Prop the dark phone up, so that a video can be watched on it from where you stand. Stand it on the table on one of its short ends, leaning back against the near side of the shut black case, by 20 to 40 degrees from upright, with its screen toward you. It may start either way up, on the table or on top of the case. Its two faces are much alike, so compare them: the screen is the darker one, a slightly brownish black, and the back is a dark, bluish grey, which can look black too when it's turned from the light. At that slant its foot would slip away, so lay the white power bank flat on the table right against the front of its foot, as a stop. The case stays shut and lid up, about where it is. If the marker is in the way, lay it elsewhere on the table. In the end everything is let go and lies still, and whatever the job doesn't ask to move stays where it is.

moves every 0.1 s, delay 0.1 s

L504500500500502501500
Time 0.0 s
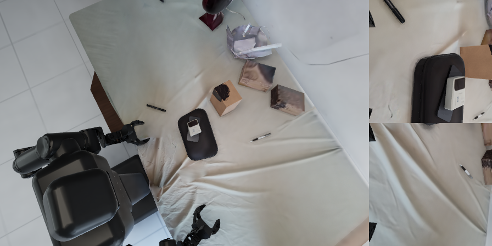C576 R543783200559557557570500429094e425738146 L453785309576558530536501407094e334717258

L507500500501505501500
L516498501502509502500e499508539
L520499502502512504500e502512549
L526496502502516503500
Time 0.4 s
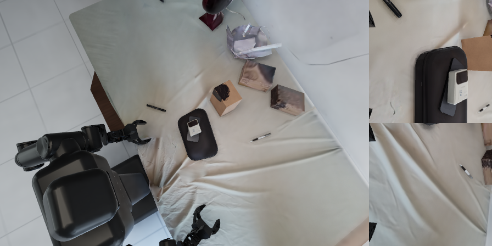C576 R543783200559557557570500429094e425738146 L456785309576561524528503404094e334719267

L527496502502517503500
L528497505503517504500
L530497504503518504500
L532497503503518504500
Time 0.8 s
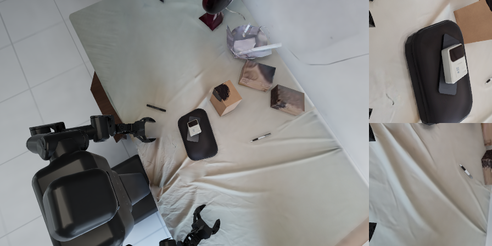C576 R543783200559557557570500429094e425738146 L467785309576565506502506400094e341725287

L531498503503518505500
L530497503503518504500
L529497504503517504500
L527498503502516504500
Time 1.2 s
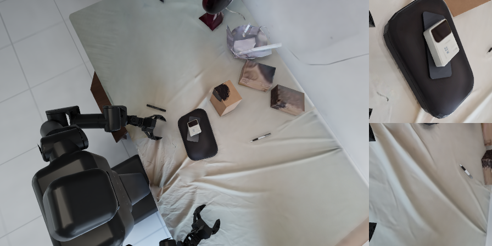C576 R543783200559557557570500429094e425738146 L480784309569571486472509404094e356728309

L528498503502516504500
L529498504503517504500
L530498505504518504500
L531498505503518504500
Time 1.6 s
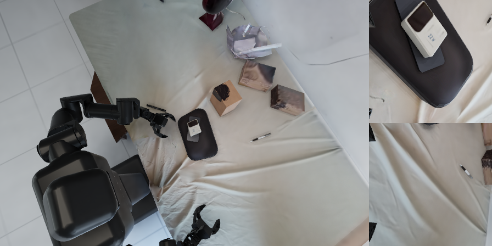C576 R543783200559557557570500429094e425738146 L489784309560575474451508413094e369726322

L531497504503518505500
L530498505504518505500
L530497504503517503500
L529498503502516504500
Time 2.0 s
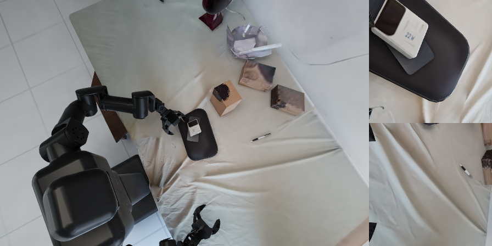C576 R543783200559557557570500429094e425738146 L500784310546580462429507430094e388724330

L528498504502516504500
L527498504503515504500
L524499505503513504500
L521498503502511503500
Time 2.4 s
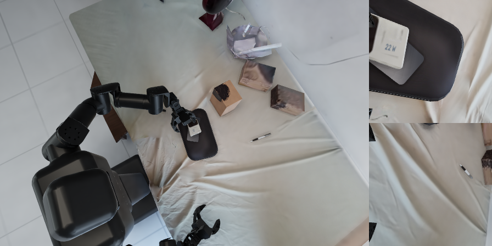C576 R543783200559557557570500429094e425738146 L510784310531584455414504448094e405721331

L511499503501505501500
L509499502501504501500
L509501501501506502500
L511499501501506501500
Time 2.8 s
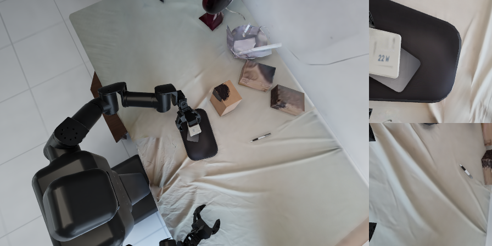C576 R543783200559557557570500429094e425738146 L516783310523585453409502459094e416719330

L509499502501505501500
L508500502501504501500
L506500501500503501500
L505500501500503501500
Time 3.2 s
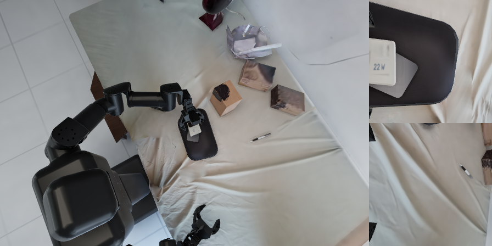C576 R543783200559557557570500429094e425738146 L518783311519586453407501464094e422717328

L507499501501504501500
L505499500501503501500
L503499500
L500501501
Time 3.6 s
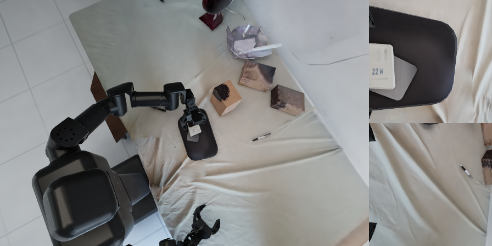C576 R543783200559557557570500429094e425738146 L520783311516587453405500468094e426716327

hold
hold
L500503500
L500505500
L501511499
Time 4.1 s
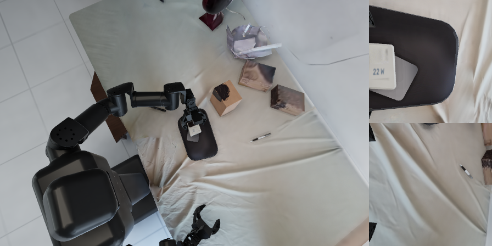C576 R543783200559557557570500429094e425738146 L520784311516587453405500468094e426716326

L500516499
L499520498
L499521499
L499516499
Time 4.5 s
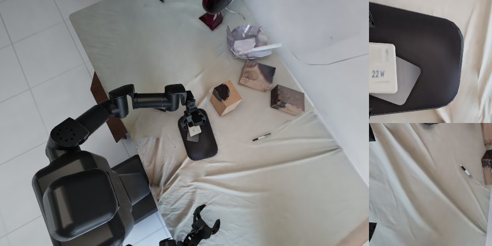C576 R543783200559557557570500429094e425738146 L520790311516587453405500468094e428717325

L499511500
L500505500500500500461
L500502499500500500461
L500500500500500500465
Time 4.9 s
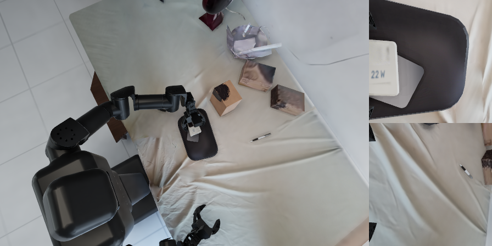C576 R543783200559557557570500429094e425738146 L520793311516587453405500468083e429718323

L500500500500500500480
L500501499500500500489
L500501499500500500488
L500500499500500500488
L500496500
L500492500
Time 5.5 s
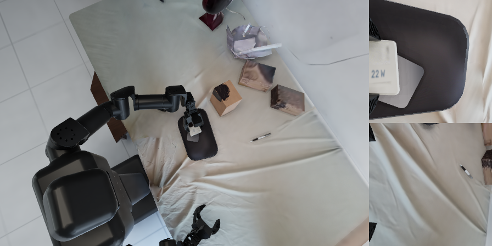C576 R543783200559557557570500429094e425738146 L520793311516587453405500468068e428718324

L498484500500497500490
L497477499500495499490
L493476496499491499490
L490479494499486499490
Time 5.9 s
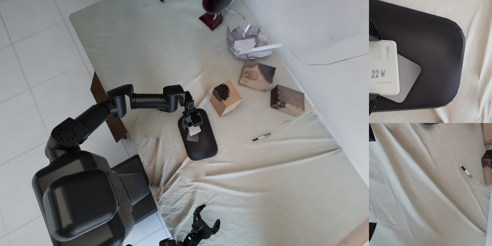C576 R543783200559557557570500429094e425738146 L518786311519587454408499460068e422719327

L486482493500483499490
L484483491500483499490
L484487491499483499490
L484490491499482499490
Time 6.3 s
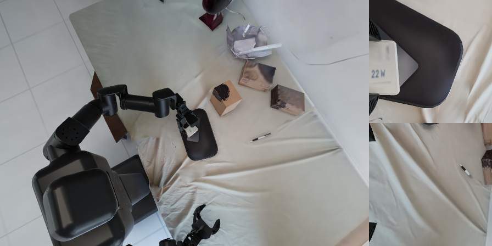C576 R543783200559557557570500429094e425738146 L513781309529587460420500440068e411722329

L484494492499482499490
L484497491499482499490
L484500492500482500490
L484501490499482500490
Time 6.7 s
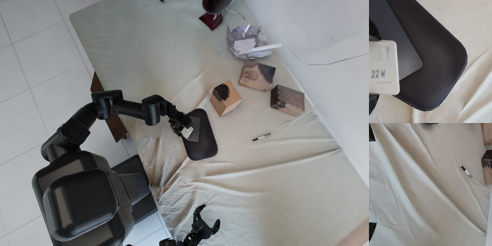C576 R543783200559557557570500429094e425738146 L506780306539587470439500420068e403728325

L485504492499483499490
L485507493499484499490
L485512492499483500490
L484515492500481500490
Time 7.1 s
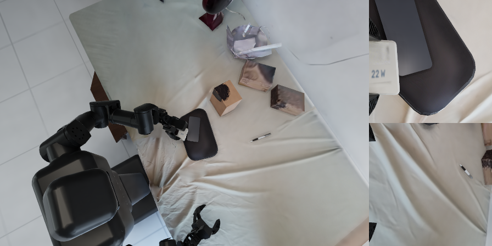C576 R543783200559557557570500429094e425738146 L500783304546587481461500408068e397736315

L483518491499481500490
L483519491499482499490
L482524493499481500490
L481528492498481500490
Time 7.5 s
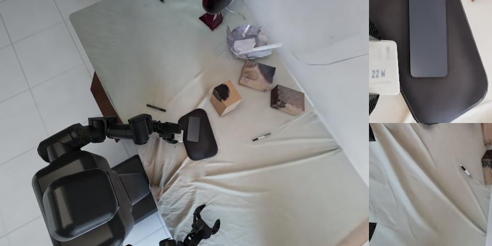C576 R543783200559557557570500429094e425738146 L494791301550587495488501401068e391745296

L482531492498482500490
L482531493499483501490
L487521495499488501490
L491518496499492500490
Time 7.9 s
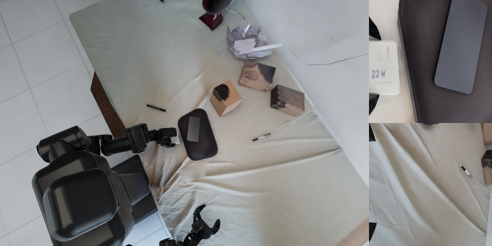C576 R543783200559557557570500429094e425738146 L488802298549587506513500401068e385748274

L494517500500492500490
L492518498500493501490
L495511500500495500490
L497509500
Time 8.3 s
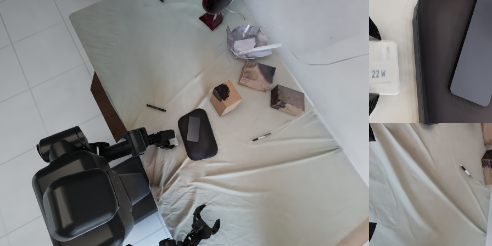C576 R543783200559557557570500429094e425738146 L485809297548587512523500403068e384748265

L499508501
L499508500
L499507501500499500490e495500508
L500506501e495500510
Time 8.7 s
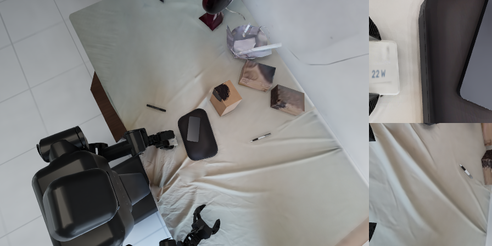C576 R543783200559557557570500429094e425738146 L484812297548587512524500403068e382748265

L500506504
L502505502
L501503502
L501500502e498500507
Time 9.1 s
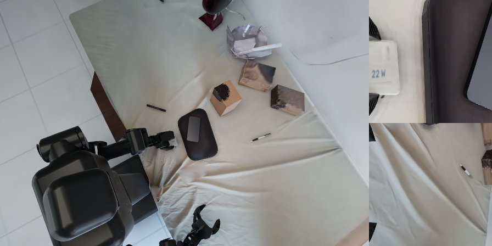C576 R543783200559557557570500429094e425738146 L484815297548587512524500403068e381748267

L501499502e498500507
L501499503
L501499502
L501499502
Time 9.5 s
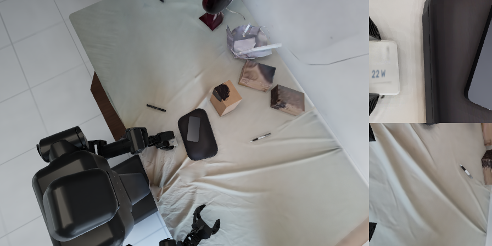C576 R543783200559557557570500429094e425738146 L484815297548587512525500403068e381748268

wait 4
R499500507499499500500 L500499500500499499519
R497501514499498501500 L500499500500499500519
R495500527499495501500e515499487 L499501499500500500516
R495500534498494501500e521499483 L500501499500500500508e497500511
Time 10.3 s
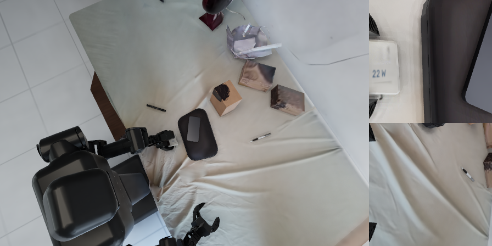C576 R542784203557559558571500430094e426738145 L484815298548586513525500403081e381748269

R495500529498495500500 Le496500513
R494499530498495500500 L499498502
R493501533497494501500e522503496 L500495500
R494498539498493501500e527504497 L501492499
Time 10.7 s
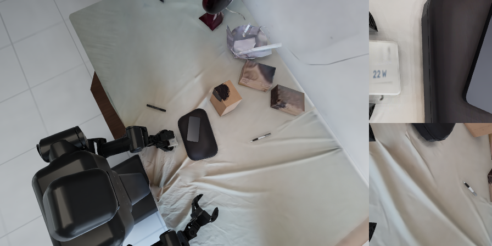C576 R540785215552562559576498435094e433739142 L484815298548587513525500403086e380748271

R496499526499495501500 L501494500e497500513
R495499527499496500500 L500490500e496499516
R494501531497495501500 L499485503500501499500
R493500538498493501500e528506508 L500481502
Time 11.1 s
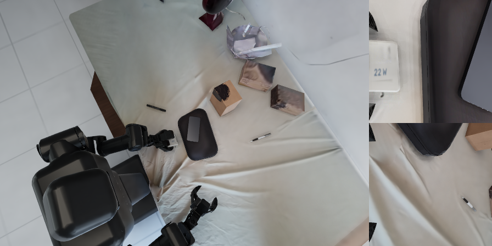C576 R538785227547564561580498441094e441741143 L484811297548587512525500403086e380748274

R497499525499496500500e521503504 L499487502
R495501525498496501500 L498486502498501496500
R494502532497494502500 L495483503496502494500e479494521
R495499536498494501500 L492483507497502494500e476493524
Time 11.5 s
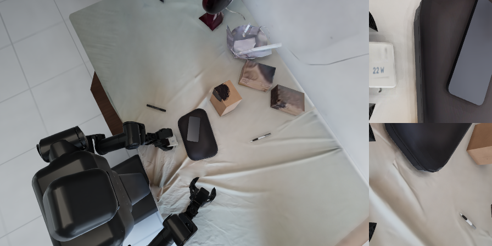C576 R535785239541567562584497447094e450742146 L484805297552585509523496403086e377747276

R494500535498494500500 L491484510496503493500
R493502536497494501500 L490485506494504491500
R493501537497494501500 L488486509495503491500
R497499526499496500500 L491491505497502495500
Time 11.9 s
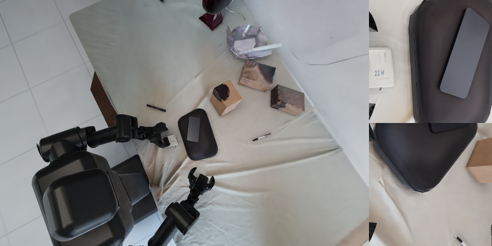C576 R533786253535570562589497454094e459744154 L481798300563578500517486402086e367743283

R496500525499496501500 L492492505497502496500
R494503530497495501500e524499519 L493488503494503493500
R493500538497493501500e528497524 L490487507495503492500
R497500524498495500500 L492492505497501495500e483488511
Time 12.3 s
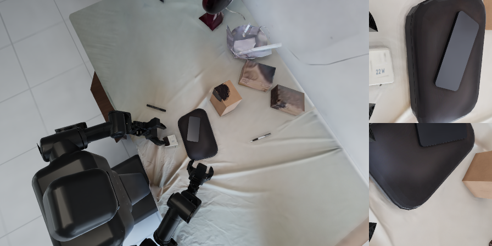C576 R530787265529572562592497460094e466745162 L479793302570571492510479403086e358739286

R496500525499496501500 L491492506495501495505
R494503531497495502500 L491487506493503491505
R493500536497494501500 L489487510494503491500
R494500535497494500500 L489488509494503492505
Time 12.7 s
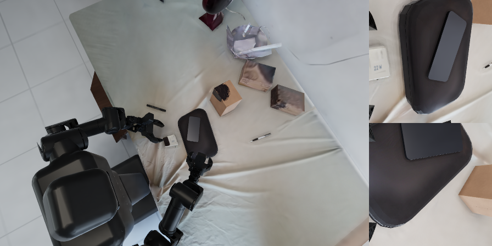C576 R528787277524575562594498467094e474743172 L475788304577561483501471404090e351734289

R493502535497494501500e522490527 L490487510493502492500
R493501536497494501500e523488527 L491486510493502492500
R499500522498496500500 L494491509496500495500
R496500523498496501500 L496491509496500495500
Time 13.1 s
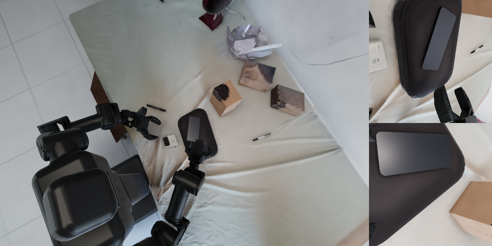C576 R525787290518577561597498474094e481740183 L471783306582550473491464407094e346730290

R494503530497495502500 L495487507494501492500
R493500536498494501500 L494488511494500492500
R497501524498496500500 L496492509495499495500
R497501519498496500500e514486516 L500494508497498497500
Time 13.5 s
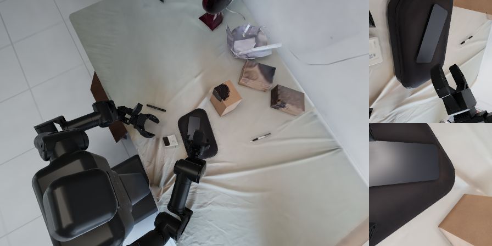C576 R523788303512580559598499481094e486735194 L468779308585540466483459410094e344728290

R497501519498496501500e516485515 L501493506497498498500
R500500517498497500500 L501493506497498498500
R499501514 L502494506498498498500
R497501512499498500500 L502495506498498498500
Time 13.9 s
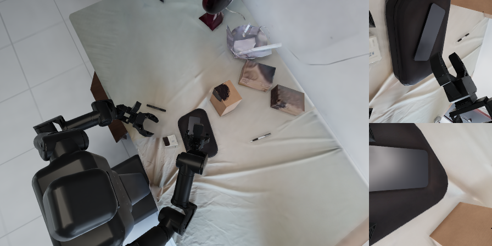C576 R522788310509581558599499485094e490730200 L468778308586537465482458411094e344728290

R499501508e510490506 L502495506498498498500
R500500507e511490504 L503496506
R503500505499499499500 L503497505
R499500506 L504496505
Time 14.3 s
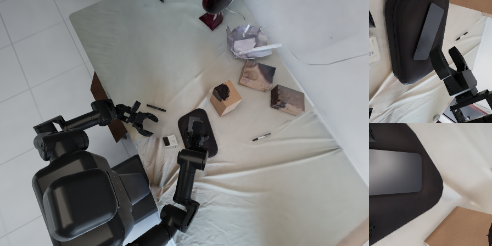C576 R521789312508581558599500487094e492727203 L467778308586536464481458411094e344728290

R498500507499498500500 L504496504
R498501507e507490507 L502498503
R500500505e507492504 L502498502
R503500500
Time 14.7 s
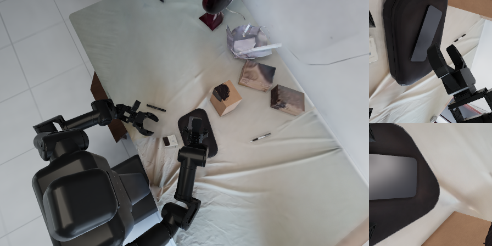C576 R520789315506582557599500489094e493725205 L468777309587536465482457412094e344728290

R502500499
hold
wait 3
R498503500
R496505500
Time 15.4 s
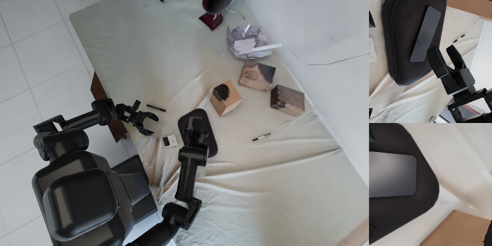C576 R521789315507582557599499489094e494724205 L468777310587535465482457412094e344728291

R493512501
R492517501
R493519499e501499499
R496519499e503498499
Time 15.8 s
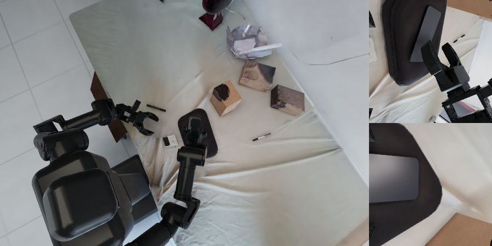C576 R518793316507582557599500489094e493725206 L468777310587535465482457412094e344728291

R502514498
R500509499
R499504501500500501460
R498502501500500501460
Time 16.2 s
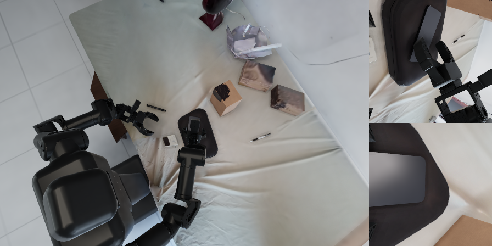C576 R518798316507582557599500489090e493725206 L468777310587535465482457412094e344728291

R499501500500500500465
R499500501500499500481
R499500500500499500487
R499500500500500500487
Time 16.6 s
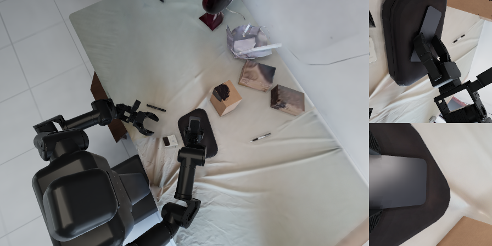C576 R518798316506582557599500489069e493725206 L468777310587535465482457412094e344728291

R499500500500500500487
R499495500
R499491500
R499480499503499502490
R498471498505499503490e516495484
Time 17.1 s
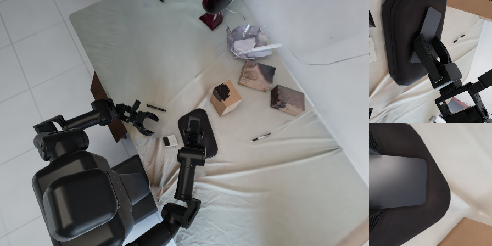C576 R517795315505582557599501490069e495725203 L468777310587535465482457412094e344728291

R495467493508497505490e519497473
R493465489510495506490
R494476492508497505490
R492477491509497506490
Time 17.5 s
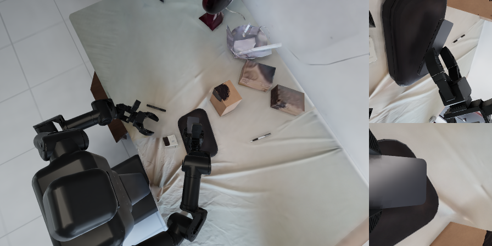C576 R515785311497576565599509494069e500724194 L468777310587535465482457412094e344728291

R487471487512495509490
R493478489509496506490
R491479489509496507490
R486474486513494510490
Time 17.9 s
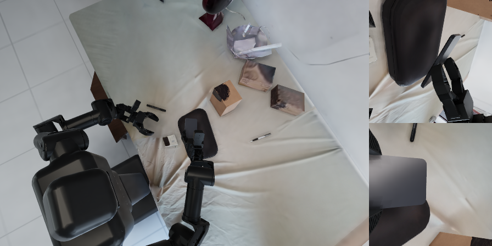C576 R511776307485566574598520502069e501726182 L468777310587535465482457412094e344728291

R489476480514495511490
R487479480514495511490
R486483481514494511490 L501499497499501499500
R486486481514494511490 L502497495498502497500
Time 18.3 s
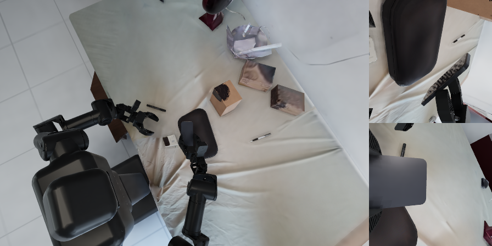C576 R505766299469546583593533516069e500728169 L468777310587535465482457412094e344728291

R487491480514495511490 L506494490495503493500
R488495480513495512490 L508492486493504490500
R488499480513494512490 L510491483492505488500
R488500480514495511490 L511489482492505487500
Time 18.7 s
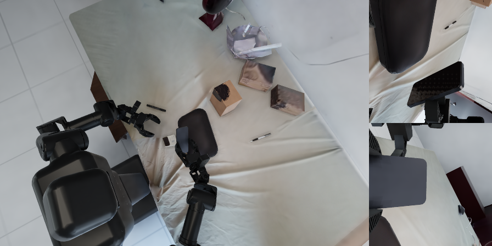C576 R499762291455522587584543532069e495731161 L471773305588522458472453416094e347731289

R488506480513495512490 L513488480491506486500
R487509480513494512490 L513488479490506486500
R489513481513495512490 L513488480490506486500
R490515482512496511490 L512489481491506487500
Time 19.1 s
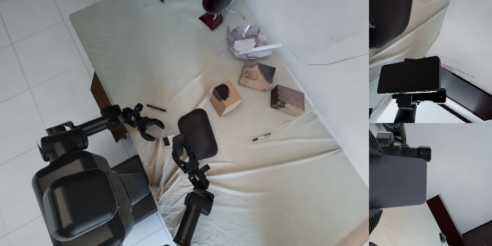C576 R493763283446496584573548550069e488735160 L475768297586498449455450426094e354736287

R494512489507498507490 L508494489495503492500
R494508494506498506490 L507495490495502493500
R492504495508497506490 L507493489495503492500
R493505497505498505490 L507495490496503494500e511505503
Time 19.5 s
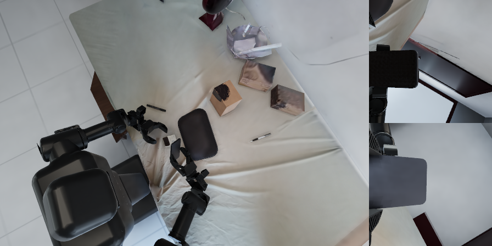C576 R489767278443479579565548559069e483739165 L479764291581482445444451433094e360740285

R495502501502500503490 L504497495497502497500e505501506
R494498505 L502499496498502498500
R493498506502499501490 L501499497
R494497505 L501499497499500498500
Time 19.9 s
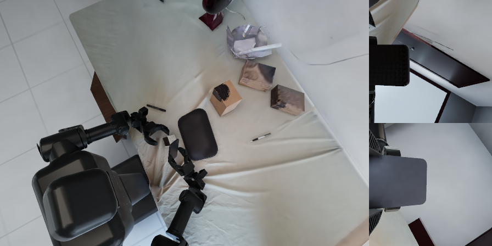C576 R486768279443475578562549561069e481740168 L480763289579476443440451437094e363742286

R496498504 L501499497
R497497504 L501500498e499499506
R496496506 Le498498508
R496497505 L499502499
